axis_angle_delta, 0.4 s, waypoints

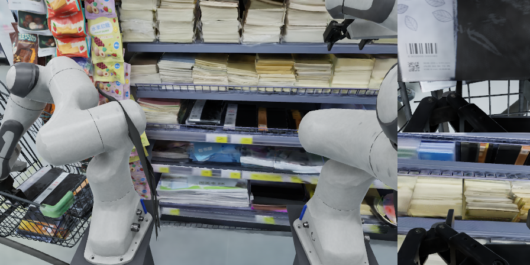R 352 -367 420, 51 -2 -86, 0 100 -2, 88. L 201 871 -190, 2 -13 -99, -33 -93 12, 74. Camera -527 -11 732, 81 10 -58, 9 -100 -5

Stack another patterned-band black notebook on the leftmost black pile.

right gripper: 8.8
left position: 2.6 -0.7 -0.5; rotation: -0.19 -0.40 -0.90 1.0; gripper: 7.6
